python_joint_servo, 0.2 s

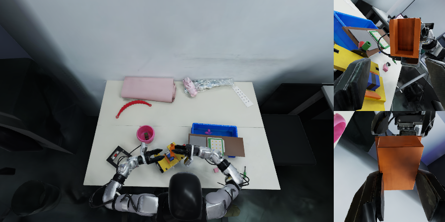R joints -53 -52 41 -5 -77 -34 -26, 268 31 232, 12 99 -5, -68 12 73, 36. L joints -11 70 -15 -11 -95 23 -48, 246 98 207, 34 -94 -1, -66 -25 71, 64. Camera 15 51 1146, 47 3 -88, 4 -100 -1
right.servo_j([-0.918, -0.899, 0.715, -0.095, -1.344, -0.600, -0.450])
right.gripper.move(0.036)
left.servo_j([-0.190, 1.218, -0.253, -0.186, -1.651, 0.405, -0.843])
left.gripper.move(0.064)

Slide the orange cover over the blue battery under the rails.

right.servo_j([-0.971, -0.974, 0.723, -0.198, -1.256, -0.695, -0.228])
right.gripper.move(0.000)
left.servo_j([0.011, 1.309, -0.093, -0.371, -1.673, 0.318, -0.655])
